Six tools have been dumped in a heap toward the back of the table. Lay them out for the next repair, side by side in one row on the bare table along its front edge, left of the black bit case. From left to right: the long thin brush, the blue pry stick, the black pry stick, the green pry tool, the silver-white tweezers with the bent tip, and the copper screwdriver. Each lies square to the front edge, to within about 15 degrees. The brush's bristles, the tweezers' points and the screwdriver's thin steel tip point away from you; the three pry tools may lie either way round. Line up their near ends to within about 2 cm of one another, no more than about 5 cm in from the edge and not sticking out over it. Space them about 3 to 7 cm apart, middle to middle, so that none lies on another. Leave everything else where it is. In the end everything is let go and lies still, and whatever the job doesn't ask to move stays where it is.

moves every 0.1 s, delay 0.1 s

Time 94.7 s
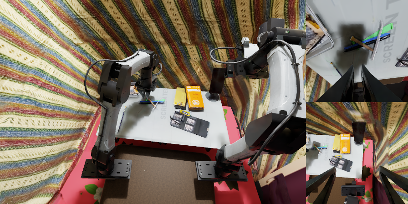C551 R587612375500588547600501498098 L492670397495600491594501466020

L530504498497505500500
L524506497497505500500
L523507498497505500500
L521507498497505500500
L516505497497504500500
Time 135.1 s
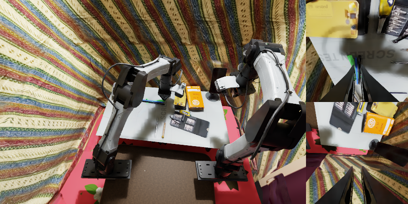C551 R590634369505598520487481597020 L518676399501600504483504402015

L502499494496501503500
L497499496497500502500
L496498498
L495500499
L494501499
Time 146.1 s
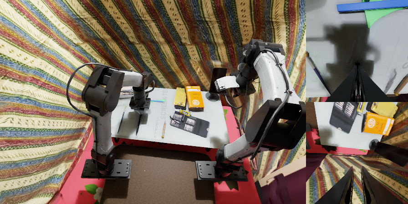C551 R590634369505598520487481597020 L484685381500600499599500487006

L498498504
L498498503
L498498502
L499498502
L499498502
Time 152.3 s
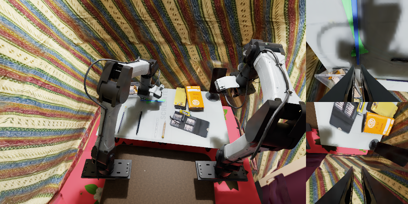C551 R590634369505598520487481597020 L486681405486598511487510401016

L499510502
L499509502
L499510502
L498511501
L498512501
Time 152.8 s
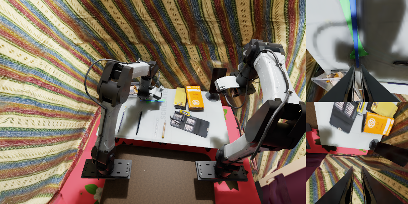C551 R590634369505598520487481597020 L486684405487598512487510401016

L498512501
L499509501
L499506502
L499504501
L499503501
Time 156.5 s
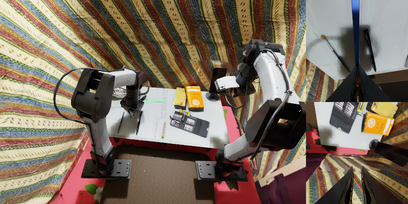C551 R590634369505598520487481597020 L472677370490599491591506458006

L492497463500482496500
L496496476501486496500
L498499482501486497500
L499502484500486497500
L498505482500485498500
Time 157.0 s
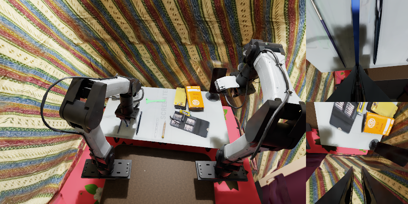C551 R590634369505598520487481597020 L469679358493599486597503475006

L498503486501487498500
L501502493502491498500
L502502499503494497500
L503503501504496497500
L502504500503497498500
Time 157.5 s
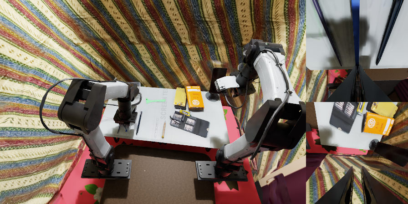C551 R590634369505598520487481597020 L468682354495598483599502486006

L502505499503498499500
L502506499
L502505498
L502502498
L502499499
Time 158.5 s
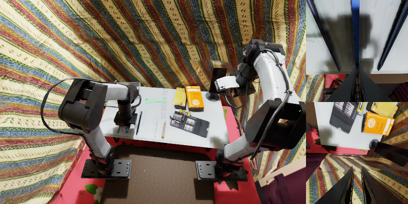C551 R590634369505598520487481597020 L468685354496599485599502488006

L501497500
L501497501
L501498500
hold
hold
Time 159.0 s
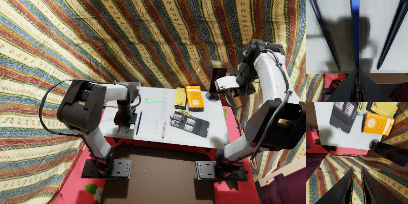C551 R590634369505598520487481597020 L468685354497599486599501489006

hold
L500503499
L500506499
L500505500499501500514
L501503502500501499513
L501501502500501500508
L501500502
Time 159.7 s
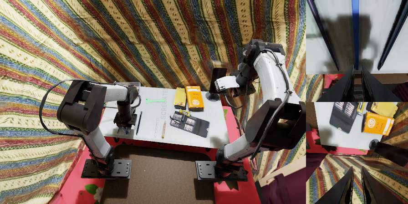C551 R590634369505598520487481597020 L468685353497599486599501489019

L500488502
L500477502
L503471507501508499514
L507470512502516497514
L513477518501523497507
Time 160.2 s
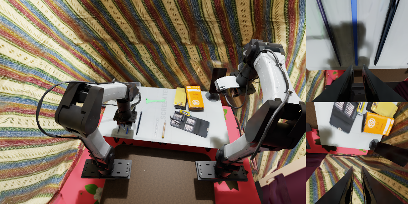C551 R590634369505598520487481597020 L469680355498599488599500487028

L517481524500526498500
L521487530499528498500
L522492532499529499500
L522495532499529499500
L523496532500529499500
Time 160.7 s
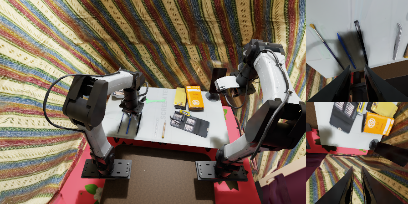C551 R590634369505598520487481597020 L477673366499600491591497458032

L522497534500529499500
L522499534500529499500
L522500535500530500500
L522501535501530500500
L522502534501530500500
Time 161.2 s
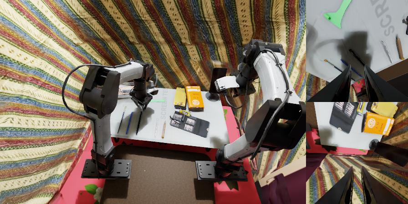C551 R590634369505598520487481597020 L487671381500600494572496431032

L522504534501530500500
L521506534501530501500
L522507535501530501500
L521509533500529502500
L518510530500527502500
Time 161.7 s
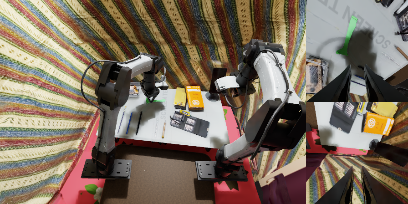C551 R590634369505598520487481597020 L498671395501600498545498411032

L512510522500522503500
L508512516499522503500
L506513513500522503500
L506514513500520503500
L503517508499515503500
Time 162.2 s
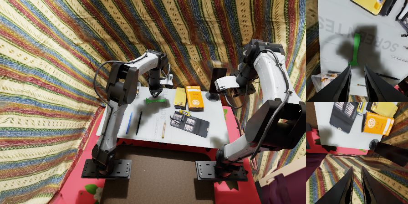C551 R590634369505598520487481597020 L503673403500600500520500402032

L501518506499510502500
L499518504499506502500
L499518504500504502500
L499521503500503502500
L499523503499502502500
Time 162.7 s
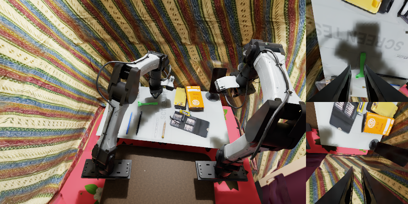C551 R590634369505598520487481597020 L504676404500600500512500401032

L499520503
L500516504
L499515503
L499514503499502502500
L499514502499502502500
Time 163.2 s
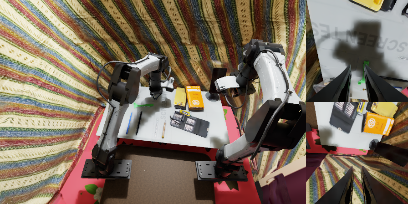C551 R590634369505598520487481597020 L504678405500600500512500401032

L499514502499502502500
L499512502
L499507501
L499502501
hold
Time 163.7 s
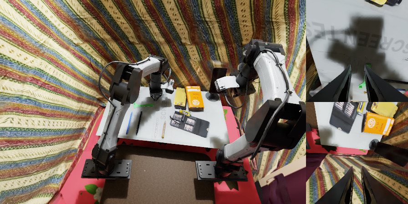C551 R590634369505598520487481597020 L504681405498600499510499401032

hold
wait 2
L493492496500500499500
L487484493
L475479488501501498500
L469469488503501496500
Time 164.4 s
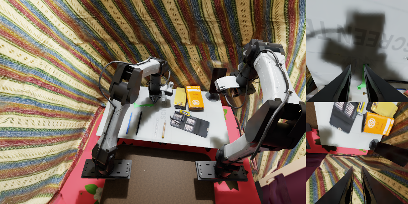C551 R590634369505598520487481597021 L502684402496600496509496400032

L468466491505501495500
L474474495506501494500
L481485495505502494500
L485492494503502495500
L489493497503502495500
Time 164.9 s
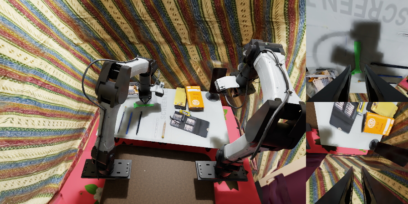C551 R590634369505598520487481597021 L489679396497600496508496400032

L495493502504501495500
L500493504505500495500
L503494505505500495500
L504495505504500495500
L504495505504500495500
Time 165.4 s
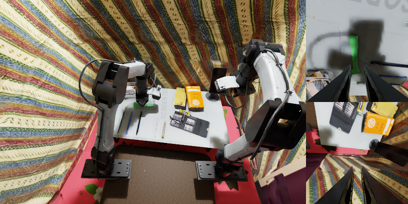C551 R590634369505598520487481597021 L486682395497600496506496400032

L504496505504499495500
L503495504503499496500
L503493504502499496500
L503491504502499496500
L503491503502499496500
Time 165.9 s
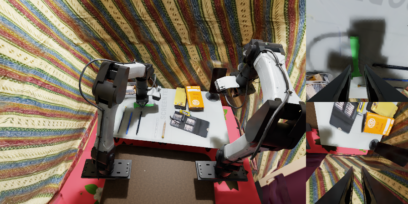C551 R590634369505598520487481597021 L486684395498600498506498400032

L503491503502499496500
L503491503502499496500
L502491503502499497500
L502491502502499498500
L502492502
L501495501
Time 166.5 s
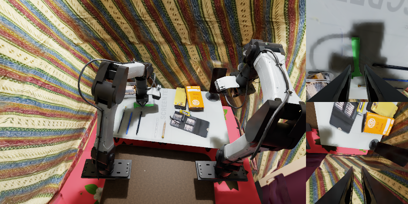C551 R590634369505598520487481597021 L486682396501600499506499400032

L500498501
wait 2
L499508501
L498516502500500501500
L498519502
L497522499
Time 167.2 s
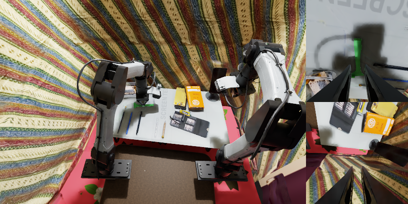C551 R590634369505598520487481597021 L487682397502600501506501400032

L497521498
L497520497497500502500
L497518498497500502500
L497519496497500502500
L496519495496500503500
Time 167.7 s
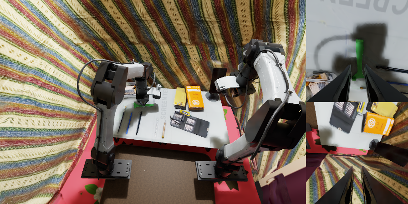C551 R590634369505598520487481597021 L487683397503600503507503400032

L496519495496500503500
L496518495496500503500
L496518495496500503500
L496516495496500502500
L497510497
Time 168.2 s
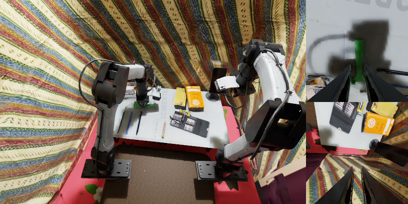C551 R590634369505598520487481597021 L487686397502600501507501400032

L498505499499500501495
L498505499499500501495
L498504498499500501490
L498504499499500501490
L498504499499500501490
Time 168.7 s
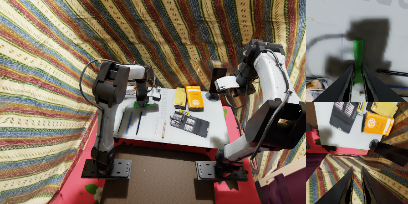C551 R590634369505598520487481597021 L487687397502600500507500400022

L498505499499500501491
L498498498499500501492
L498492498499500501494
L498481498499500501495
L498469498499500501495
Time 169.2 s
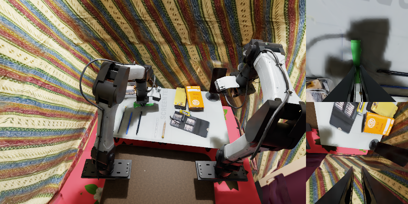C551 R590634369505598520487481597021 L487687396502600500507500400011

L499459500500500501495
L500453502502500500505
L499460501502477500500
L499468499501453500500
L499474499502434501500
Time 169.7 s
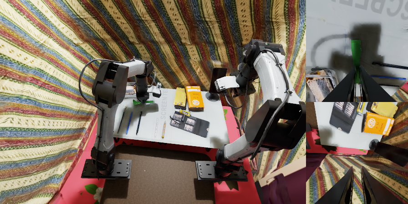C551 R590634369505598520487481597021 L486680396500600497516497401011

L500477501502424501500
L504477489504435500500
L508478475505449500500
L507478477505467500500
L512478475506476499500
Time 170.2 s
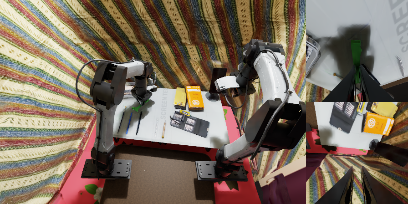C551 R590634369505598520487481597021 L485679390499600494578497437011

L514482474506480499500
L513486463505481499500
L512485473505485499500
L513486475507485498500
L513488474507483498500
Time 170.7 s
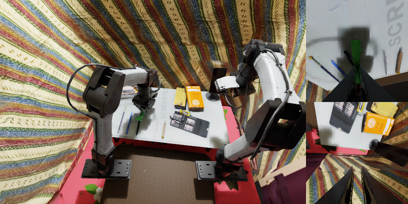C551 R590634369505598520487481597021 L489678376498600494589499455011

L512491466506483499500
L512489475506486498500
L510494483506484498500
L509498488506483498500
L508501488505484498500
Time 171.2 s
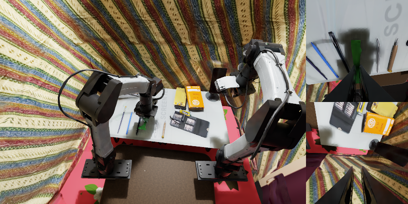C551 R590634369505598520487481597021 L492679364498600495596501470011

L509499490506486498500
L508497497506490497500
L507497502506493497500
L506497505506496497500
L505498505506498498500
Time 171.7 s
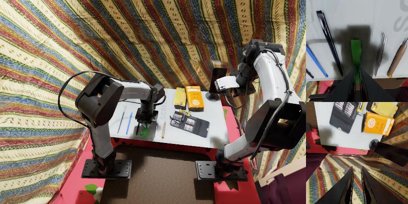C551 R590634369505598520487481597021 L493684359497600495599502483011

L505499505505499498500
L504500504504500498500
L504499504504500499500
L503498503503500499500
L503497503503500500500
